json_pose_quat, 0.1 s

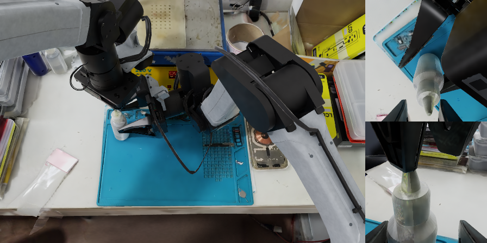R 328 116 57, -28 96 -9, 96 28 2, 52. L 331 118 128, 4 -1 -100, -56 -83 -2, 25. Camera -2 -3 697, 45 -2 -89, -1 -100 2
{"right": {"position": [0.328, 0.116, 0.057], "rotation": [0.538, -0.435, -0.594, -0.410], "gripper": 0.052}, "left": {"position": [0.331, 0.118, 0.128], "rotation": [0.003, -0.956, 0.294, -0.020], "gripper": 0.025}}

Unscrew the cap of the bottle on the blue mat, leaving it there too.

{"right": {"position": [0.324, 0.115, 0.041], "rotation": [0.542, -0.448, -0.590, -0.397]}, "left": {"position": [0.320, 0.123, 0.126], "rotation": [0.007, -0.956, 0.294, 0.005], "gripper": 0.024}}
